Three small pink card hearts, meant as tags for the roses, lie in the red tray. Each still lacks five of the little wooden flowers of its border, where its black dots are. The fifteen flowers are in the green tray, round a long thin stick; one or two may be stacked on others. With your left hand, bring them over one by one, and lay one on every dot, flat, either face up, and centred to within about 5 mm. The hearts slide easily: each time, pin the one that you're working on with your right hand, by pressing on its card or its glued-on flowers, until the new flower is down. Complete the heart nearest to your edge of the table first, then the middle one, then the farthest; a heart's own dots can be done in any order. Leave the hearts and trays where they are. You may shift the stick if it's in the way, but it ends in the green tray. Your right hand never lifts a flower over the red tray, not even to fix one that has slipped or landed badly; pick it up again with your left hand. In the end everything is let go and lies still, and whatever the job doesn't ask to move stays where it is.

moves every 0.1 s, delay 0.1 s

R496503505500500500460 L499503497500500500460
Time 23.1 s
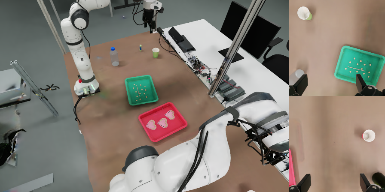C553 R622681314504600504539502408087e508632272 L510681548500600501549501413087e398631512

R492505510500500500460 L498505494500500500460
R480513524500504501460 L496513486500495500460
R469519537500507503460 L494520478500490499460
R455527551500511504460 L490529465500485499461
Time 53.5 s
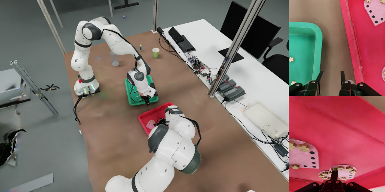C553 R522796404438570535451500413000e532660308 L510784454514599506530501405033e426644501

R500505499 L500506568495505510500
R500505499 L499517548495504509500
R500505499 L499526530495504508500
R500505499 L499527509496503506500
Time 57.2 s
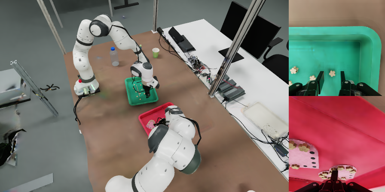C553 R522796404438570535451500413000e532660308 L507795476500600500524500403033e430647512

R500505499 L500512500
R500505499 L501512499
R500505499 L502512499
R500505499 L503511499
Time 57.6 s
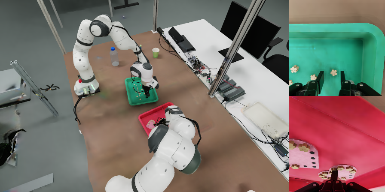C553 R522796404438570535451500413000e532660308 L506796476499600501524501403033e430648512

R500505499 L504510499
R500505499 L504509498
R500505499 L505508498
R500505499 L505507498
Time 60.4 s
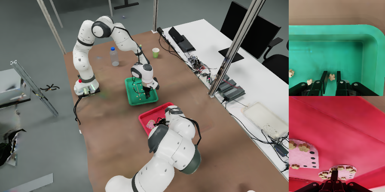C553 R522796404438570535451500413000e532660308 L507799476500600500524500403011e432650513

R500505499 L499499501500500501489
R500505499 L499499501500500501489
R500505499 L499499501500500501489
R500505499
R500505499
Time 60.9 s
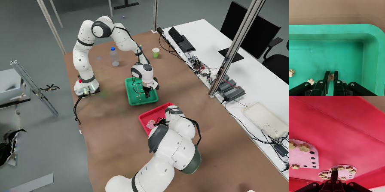C553 R522796404438570535451500413000e532660308 L507799476499600500524500403011e432650513

R500505499
R500505499
R500505499 L501493499
R500505499 L501487498
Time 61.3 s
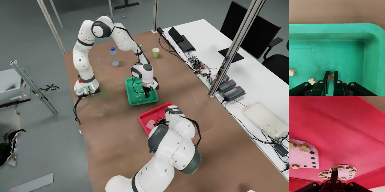C553 R522796404438570535451500413000e532660308 L507799476499600500524500403011e432649513

R500505499 L502471492500500497490
R500505499 L502457487501501495490
R500505499 L501455471502501493490
R500505499 L497458458503501491490
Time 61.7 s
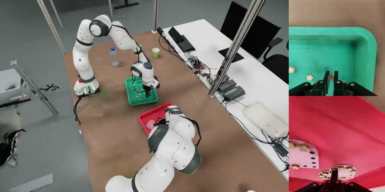C553 R522796404438570535451500413000e532660308 L509790472502600499524499403011e428646511

R500505499 L494473439504500490490
R500505499 L492486424504499490490
R500505499 L494496416504499489490
R500505499 L500500413503499488490
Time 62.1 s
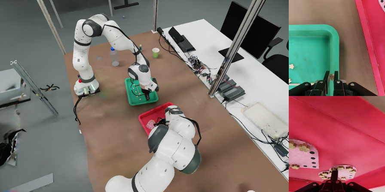C553 R522796404438570535451500413000e532660308 L507783451510599503523500403011e424643502

R500505499 L507502413503499487490
R500505499 L511505411502499487490
R500505499 L513509412502498488490
R500505499 L513512411502498489490
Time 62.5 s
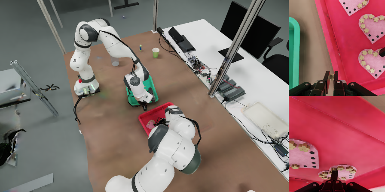C553 R522796404438570535451500413000e532660308 L505780425523597506523500403011e426646490

R500505499 L517520420502498489490
R500505499 L520528429502499490490
R500505499 L525539449502499491490
R500505499 L527547465501499492490
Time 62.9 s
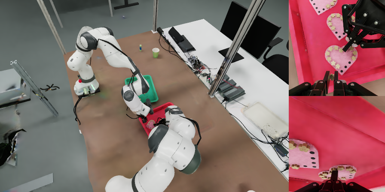C553 R522796404438570535451500413000e532660308 L507783404531595509524501403011e430653479

R500505499 L526545480500499495490
R500505499 L523540488500499496490
R500505499 L519529490499500497490
R500505499 L516521490498500497490
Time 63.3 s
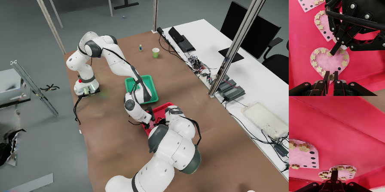C553 R522796404438570535451500413000e532660308 L512793402533594511525502403011e435661473

R500505499 L511514489498500497490
R500505499 L508510489498501497490
R500505499 L506508490498501497490
R500505499 L505508491498501497490
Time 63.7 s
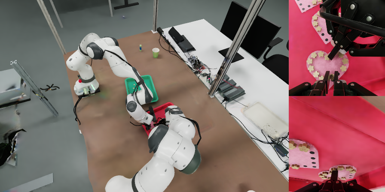C553 R522796404438570535451500413000e532660308 L513795401533594511525502403011e436663472

R500505499 L505509491499501497490
R500505499 L505509492499501497490
R500505499 L503509492
R500505499 L502507494
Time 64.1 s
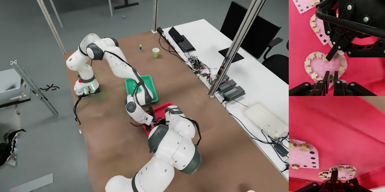C553 R522796404438570535451500413000e532660308 L514796400535593510525501403011e436664471

R500505499 L502504497
R500505499 L502500499
R500505499 L502498500
R500505499 L501497501
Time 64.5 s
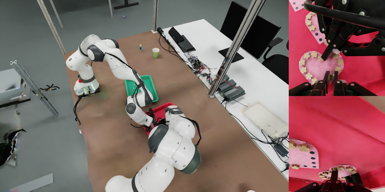C553 R522796404438570535451500413000e532660308 L515797399536593510525500403011e437666470

R500505499 L499498501
R500505499 L498499501
R500505499 L498499501
R500505499 L498499501
R500505499 L498499501
R500505499 L498499501
R500505499 L498499501
R500505499 L498499501
R500505499 L498499502
R500505499 L498499502
R500505499 L498499502
R500505499 L498499502
R500505499 L498499502
R500505499 L498499502500500501514
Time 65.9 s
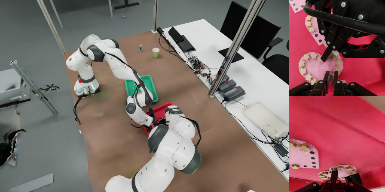C553 R522796404438570535451500413000e532660308 L515797399536593510525500403011e437666470

R500505499 L498499501500500501505
R500505499 L499499501500500500505
R500505499 L499499502
R500505499 L499499502
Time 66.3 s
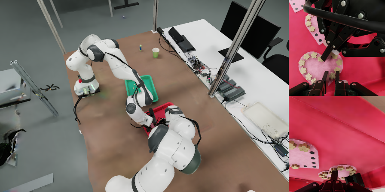C553 R522796404438570535451500413000e532660308 L515797399536593510525500403016e437666471

R500505499
R500505499
R500505499
R500505499
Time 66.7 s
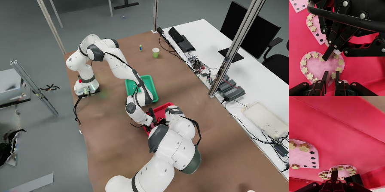C553 R522796404438570535451500413000e532660308 L514797399536593510525501403016e436664471

R500505499
R500505499
R500505499 L498494498
R500505499 L496488498
R500505499 L489473501499500503500
R500505499 L482459506499500505500
R500505499 L477455524499500507500
R500505499 L475456541500500508500
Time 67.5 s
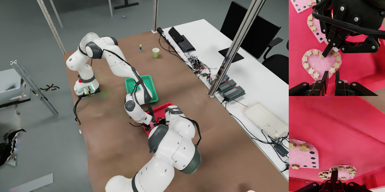C553 R522796404438570535451500413000e532660308 L511788398534594507525498403016e433659475

R500505499 L474470565500500510517
R500505499 L473483582500501511517
R500505499 L473493592499501512513
R500505499 L474497594497501512505
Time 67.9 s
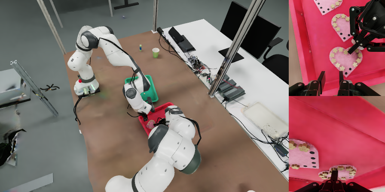C553 R522796404438570535451500413000e532660308 L506781418524597507525501403033e427648486

R500505499 L474498593497501512500
R500505499 L474496591496502511500
R500505499 L475496586496502510500
R500505499 L477497582496502509500
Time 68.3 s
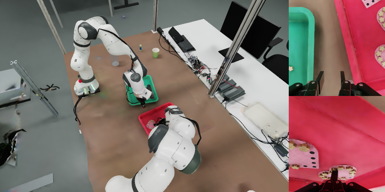C553 R522796404438570535451500413000e532660308 L499782447511599504526501403033e420641498

R500505499 L481508568497502508500
R500505499 L485519554497502507500
R500505499 L490530531497502506500
R500505499 L495538514496502506500
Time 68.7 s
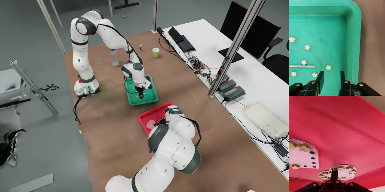C553 R522796404438570535451500413000e532660308 L493786469503600504526503403033e417638505

R500505499 L501537501496502504500
R500505499 L505535495496502502500
R500505499 L508527493497502501500
R500505499 L510520492
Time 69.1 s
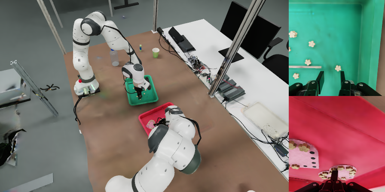C553 R522796404438570535451500413000e532660308 L490795472499600501525501403033e421641507

R500505499 L512512492
R500505499 L514507492
R500505499 L515505492
R500505499 L515504493
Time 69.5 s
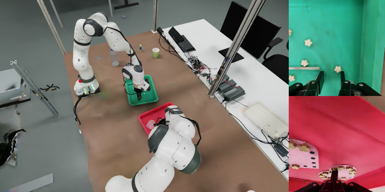C553 R522796404438570535451500413000e532660308 L490797471499600500524501403033e424643507

R500505499 L512505494
R500505499 L508505496
R500505499 L503504498
R500505499 L501502500
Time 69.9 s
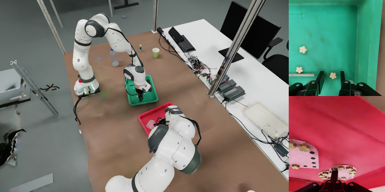C553 R522796404438570535451500413000e532660308 L493799469499600500524500403033e426644507

R500505499
R500505499 L499498501
R500505499 L499498501
R500505499 L499498501
R500505499 L499498501501500500467
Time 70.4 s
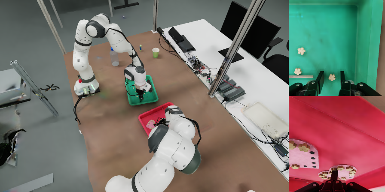C553 R522796404438570535451500413000e532660308 L493799469499600500524500403033e427645507

R500505499 L499498501501500500467
R500505499 L498498500500500500470
R500505499 L498499500500500500480
R500505499 L498499500500500500489
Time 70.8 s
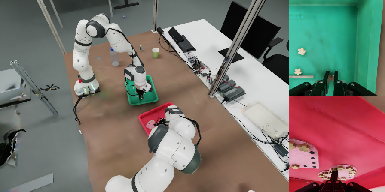C553 R522796404438570535451500413000e532660308 L493799469499600500524500403011e426644507

R500505499 L498499500500500500489
R500505499 L498499500500500500489
R500505499 L498499501
R500505499 L498499501
R500505499 L498499501
R500505499 L498499501
R500505499 L498492500
R500505499 L498485500
R500505499 L500469493501500498490
R500505499 L500454487501500497490
R500505499 L503453470502500495490
